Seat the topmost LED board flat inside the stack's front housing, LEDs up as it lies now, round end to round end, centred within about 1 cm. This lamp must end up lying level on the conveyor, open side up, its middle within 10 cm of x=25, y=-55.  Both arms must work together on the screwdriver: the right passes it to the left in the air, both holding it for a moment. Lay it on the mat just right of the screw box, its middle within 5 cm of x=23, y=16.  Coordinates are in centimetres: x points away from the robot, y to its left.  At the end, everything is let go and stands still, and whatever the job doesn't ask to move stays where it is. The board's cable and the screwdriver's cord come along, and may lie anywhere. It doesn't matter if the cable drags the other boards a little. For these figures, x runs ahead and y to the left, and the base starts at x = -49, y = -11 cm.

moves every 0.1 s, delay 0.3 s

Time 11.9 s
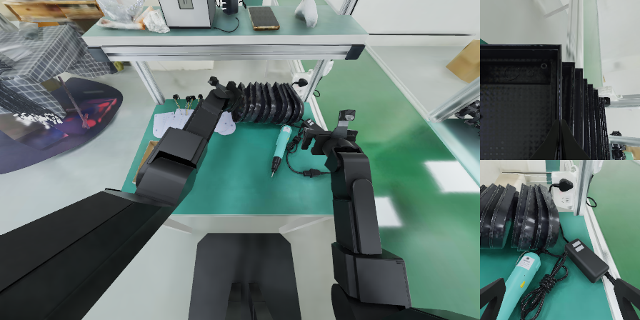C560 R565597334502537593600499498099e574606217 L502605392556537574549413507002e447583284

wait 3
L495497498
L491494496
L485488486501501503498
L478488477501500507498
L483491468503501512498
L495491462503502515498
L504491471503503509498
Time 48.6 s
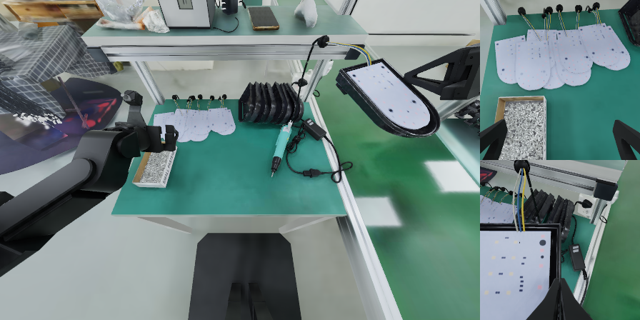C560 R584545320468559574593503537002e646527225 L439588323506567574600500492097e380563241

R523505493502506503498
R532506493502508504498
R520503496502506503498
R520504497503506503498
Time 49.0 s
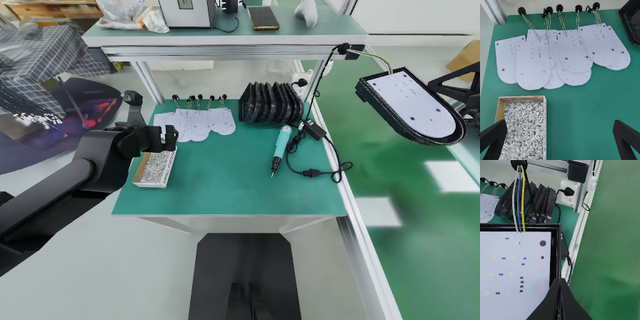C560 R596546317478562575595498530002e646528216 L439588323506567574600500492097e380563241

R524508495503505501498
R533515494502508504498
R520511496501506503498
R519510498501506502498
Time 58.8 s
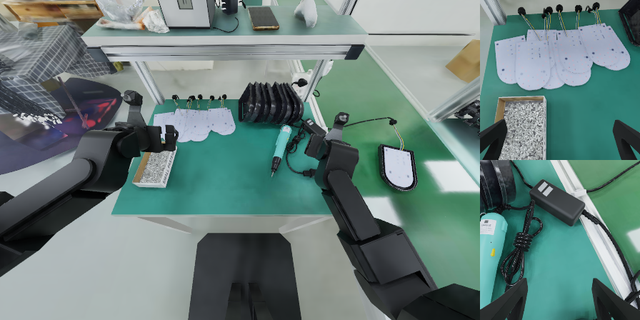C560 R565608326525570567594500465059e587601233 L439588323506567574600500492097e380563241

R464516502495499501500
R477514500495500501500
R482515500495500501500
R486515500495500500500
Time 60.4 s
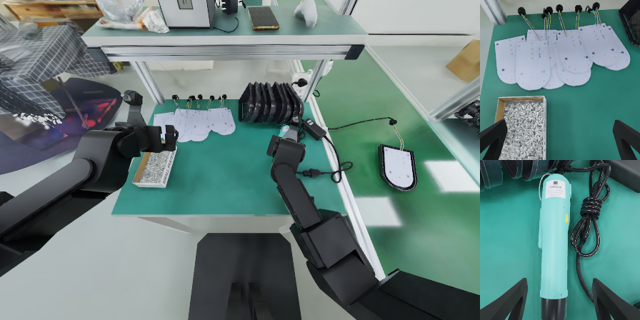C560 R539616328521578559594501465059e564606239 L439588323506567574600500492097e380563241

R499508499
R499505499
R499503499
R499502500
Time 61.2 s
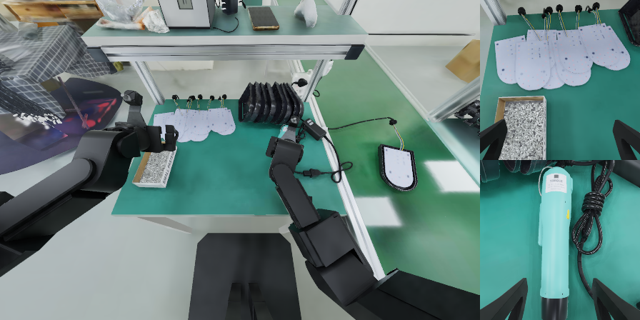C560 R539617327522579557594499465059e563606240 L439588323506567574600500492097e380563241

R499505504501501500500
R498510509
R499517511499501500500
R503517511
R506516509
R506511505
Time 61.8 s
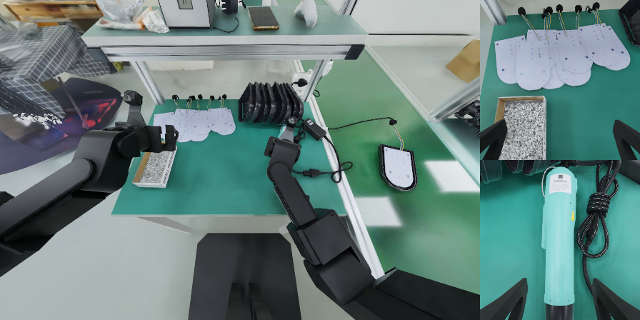C560 R537620330522578559594500465059e562606240 L439588323506567574600500492097e380563241

R505508504e508498508
R505508505e509498509
R506507506
R511509504
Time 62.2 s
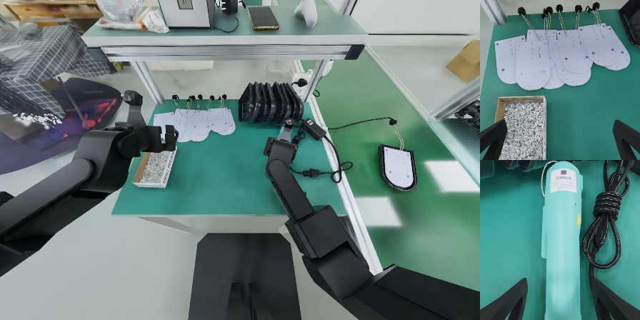C560 R538625333521579557593501463059e562605242 L439588323506567574600500492097e380563241

R511510502
R512509504
R511507503e512498506
R511505502e511498506
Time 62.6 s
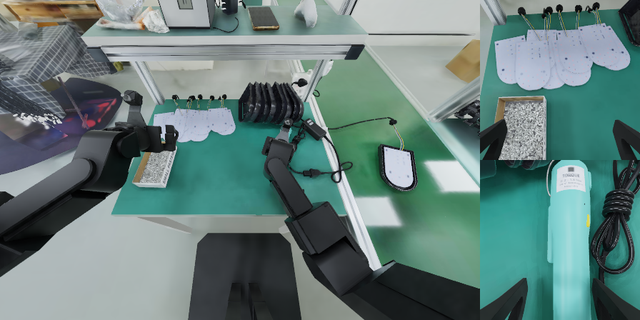C560 R537627335521579558593501464059e562605244 L439588323506567574600500492097e380563241

R511502502500500497500
R508502500
R508502500
R508502500
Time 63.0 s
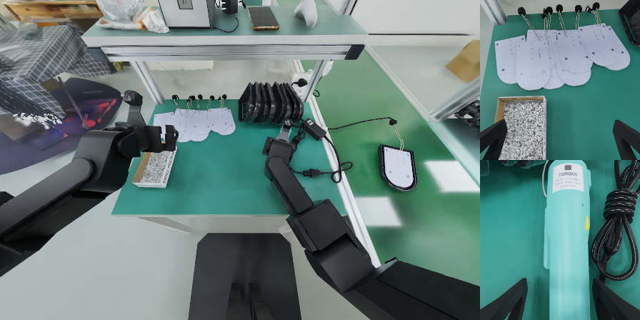C560 R538628336521579557593501464059e564604246 L439588323506567574600500492097e380563241

R507502500
R504501500
hold
hold
hold
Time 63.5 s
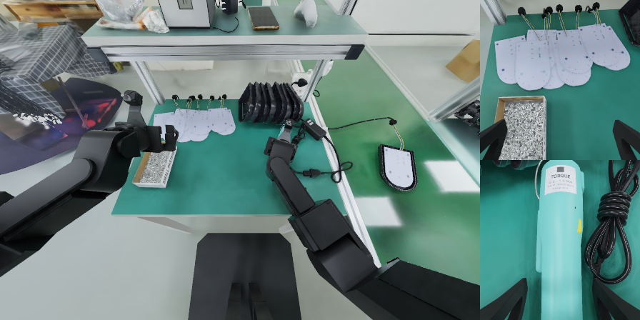C560 R540629336523579557593500464059e565604246 L439588323506567574600500492097e380563241

R501500500500500500461
R501500500500500500461
R500500500500500500475
R500500500500500500483
R500500500500500500483
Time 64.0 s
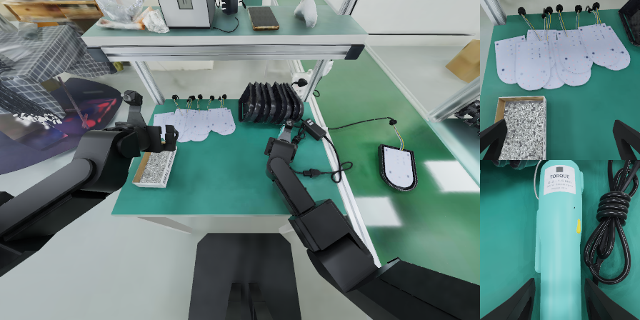C560 R540629336523579557593499463038e565604246 L439588323506567574600500492097e380563241

R500500500500500500483
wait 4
R498495497 L509501500499500498471
R497490493 L517502501498500497471
R491486481501499502490 L530502503498501494483
R487480473503498503490 L537501504498502492500
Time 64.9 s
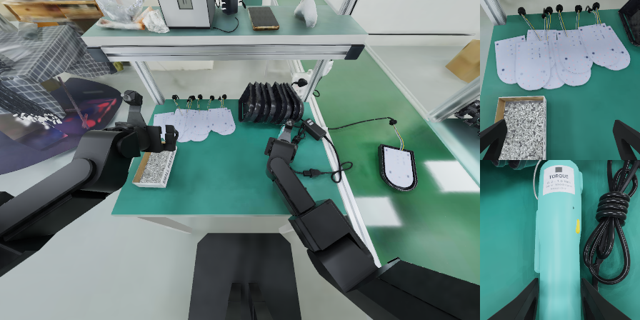C560 R540629336523579557593499463038e565604245 L440589323506568573600500492084e381565242

R487481475504497503490 L529500504499502494500
R483481478505496506490 L527501503498502495500
R481478477507495507490 L526501504498500495500
R479477476507495507490 L530501505499501494500
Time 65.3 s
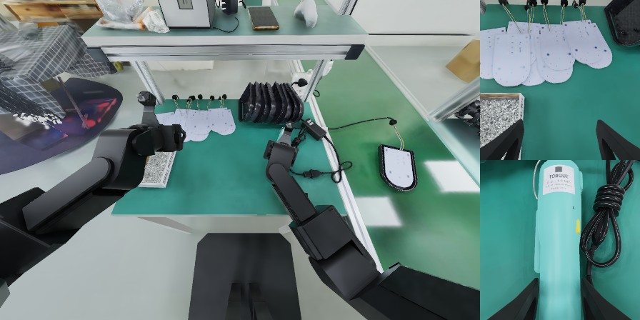C560 R537625327521581556594500465038e566605241 L452590323514569571599490491066e387571247

R472479480507493510490e502503484 L532503504497502494500
R466479487509491512490e501502489 L532504504496501494500
R473479493509492510490 L527501505499501495500
R473479493508493510490 L529502504498501495500
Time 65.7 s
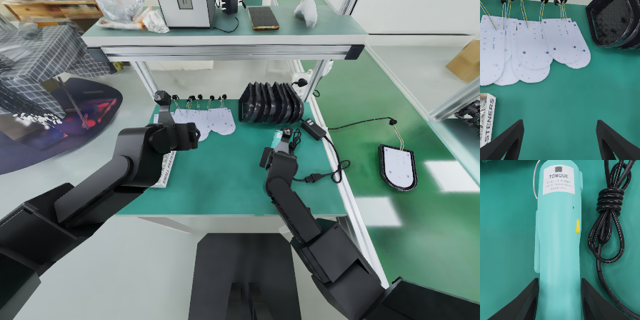C560 R529621319510578561595510472038e566606234 L462591323520571567598482491066e395577252

R468480494509491512490 L532504504497500494500
R472482495507492511490 L529502505498501495500
R474480495507493510490 L528502503498501495500
R473478497509493511490 L523503504498500496500
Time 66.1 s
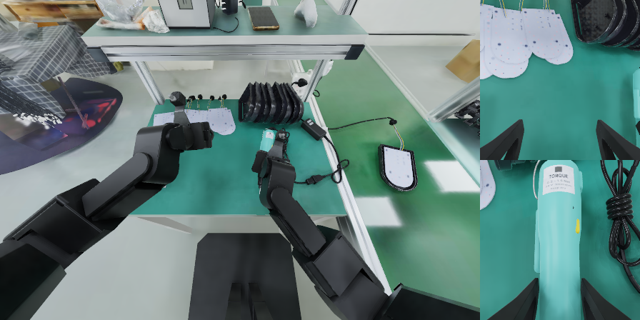C560 R517617317491572569596525486038e566607231 L474592324526571565596473491066e403582257

R473478495508494511490 L527502505498501495500
R482483496505497508490e498501500 L518501503499501497500
R482482497505497508490e498500503 L511501504499500499500
R481480499506495507490 L512501503499500498500
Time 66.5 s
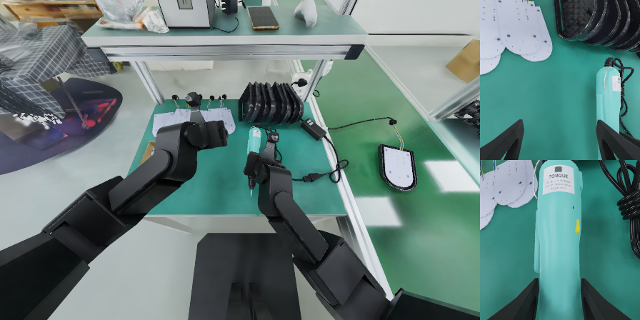C560 R509614315477566572594535497038e566607229 L484593325533571562593465491066e411586260

R485478501507496506490 L516500503
R488480502506497506490 L513501502499501498500
R489481501505498506490 L510502503
R490482501505498505490 L509501503499500499500
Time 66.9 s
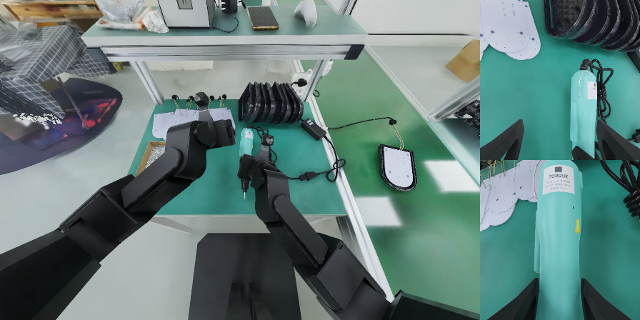C560 R503613314470562572591541503038e566607229 L489593325535571561592462492066e416588261

R489482500505498505490 L510500503500500498500
R489482499505498506490 L510500503
R489483499504498506490 L508501502499501499500
R492485499504499504490e499500503 L505502501
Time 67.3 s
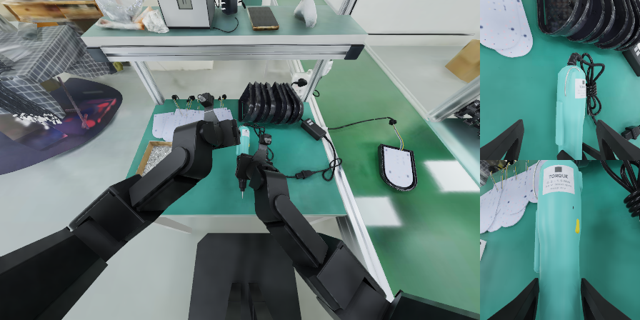C560 R501611314466560573590544506038e566607229 L492593326536571561591460492066e418589262

R494485499503500504490e499500503 L503501502
R494485499503499503490 L502500502
R497483502504499503490 L502500502
R497483503504499503490 L502500502
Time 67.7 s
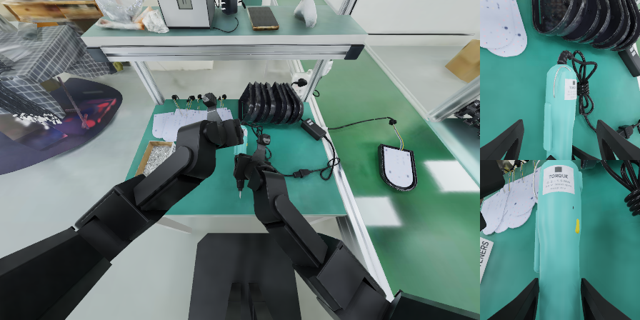C560 R499611313463558572588546508038e566607229 L494594326537571560591459492066e420590262

R497483503504500503490 L502500502
R497486503504500502490
R497491502
R497495501
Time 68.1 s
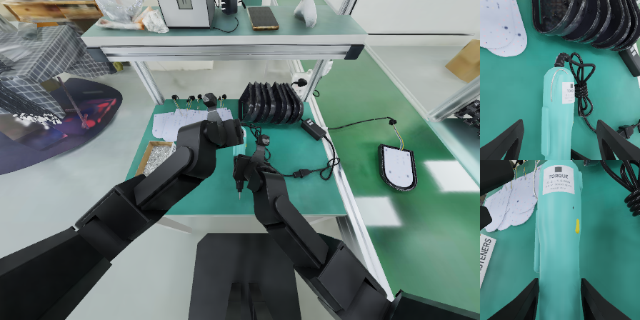C560 R498610313462557573588547509038e566607229 L494594326537571560591459492066e420590263

R498497500
R498498500
R498498500
R498499500
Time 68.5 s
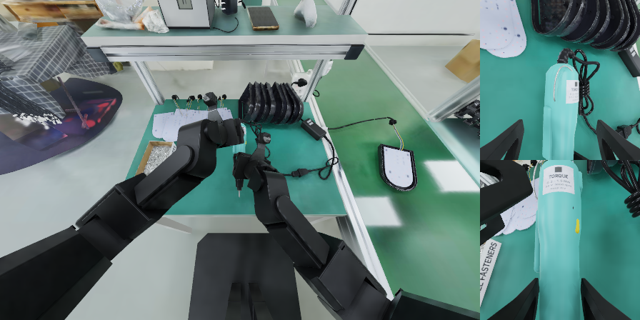C560 R498608314462555574587548510038e566607229 L494594326537571560591459492066e421590263

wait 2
L503505502
L506510505
L508516507
L506518508
L504518507
L501514504
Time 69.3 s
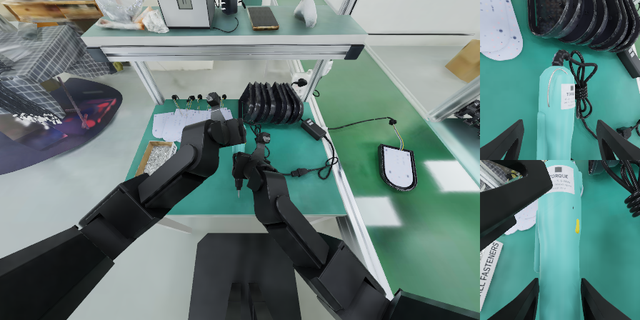C560 R498607314461555574587548510038e566607229 L497596328538570561591459490066e422590263

L500512503
L499510503
L499511503
L498510503
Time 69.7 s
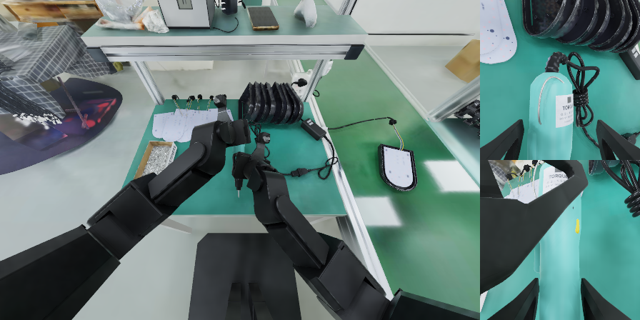C560 R498607314461555574587548510038e566607229 L499599331538570561591460489066e425591264

L499511503
L499511503
L498509501
L496507499
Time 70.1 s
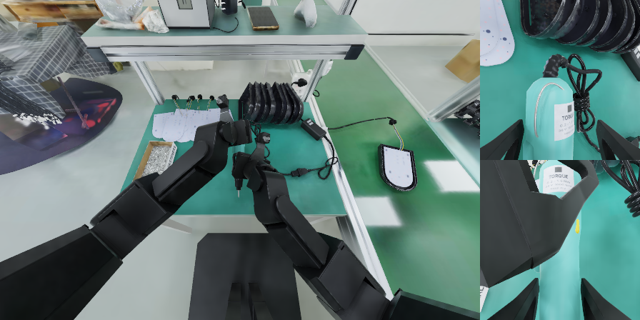C560 R498607314461555574587548510038e566607229 L501601333538570561591460489066e426592264

L496505499
L496505498
L496505498
L496505498
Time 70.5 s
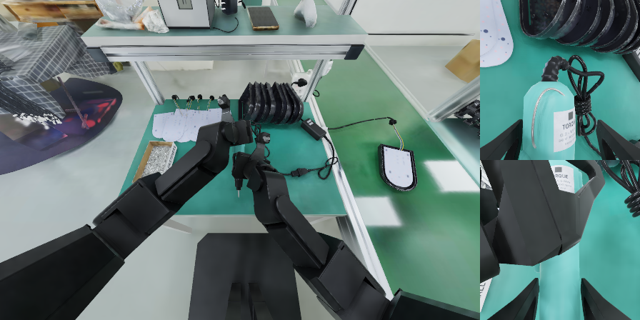C560 R498607314461555574587548510038e566607229 L501603334538570560591460490066e427592264

L497505497
L498504497
L499502499
hold
hold
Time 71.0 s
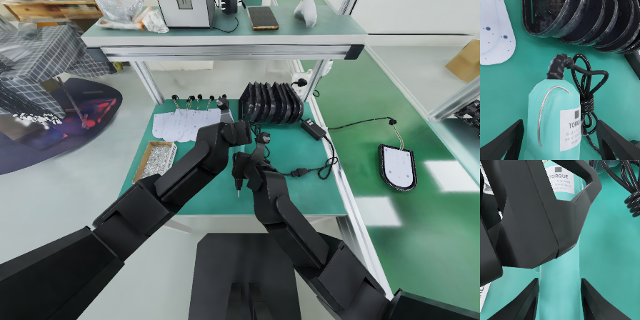C560 R498607314461555574587548510038e566607229 L500604333538571560591459491066e427592263

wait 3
L500500500500500500460
L500500500500500500460
L499500500500500500474
L501500499500501500484
L501500499500500500484
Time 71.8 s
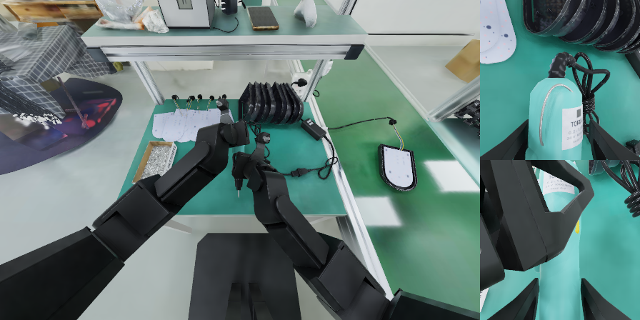C560 R498607314462555574587548509038e566607229 L500604334537571560591459492043e427593263

L501499500500500500484
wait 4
R500501500499500500521
R500501500499500500521
R500501500500500500516
R503510497 L501497501
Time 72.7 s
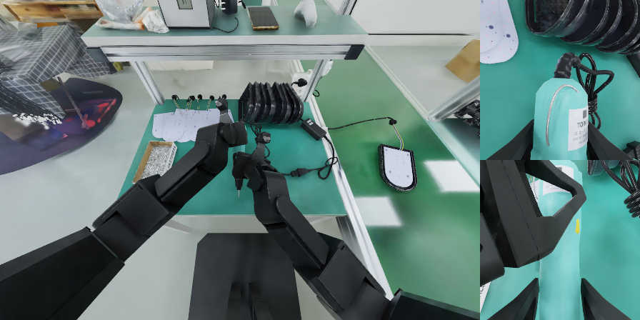C560 R498607314461555574587548510041e566607230 L499604333537571560591459493043e427593263

R503512496497501499500 L501498501
R503511496497500499500 L501498501
R503509497 L501498500
R507504492
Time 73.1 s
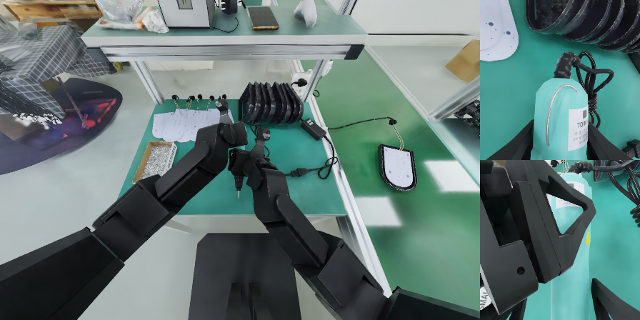C560 R497604315460552575586549511057e565607230 L500605333537572559591459493043e427593263

R509499487
R514490479
R517481474
R512486481
R518486489502500496500 L494502500499500501490
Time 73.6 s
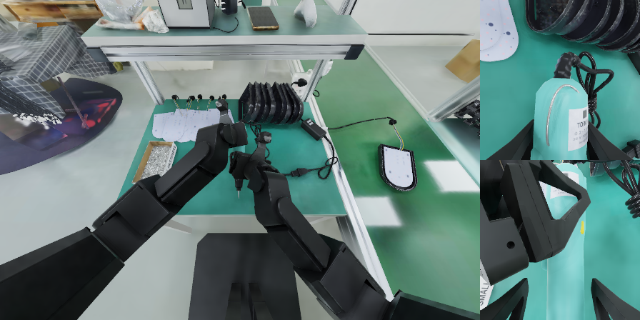C560 R499604310461555574587549510057e567607228 L500605333537572559591459493043e427593263

R529485494502501491500 L487506501498500503490
R527484496503500493500 L484507502498500504490
R527483500504500493500 L474511503497499506490
R531481504504500491500 L465514504496499507490
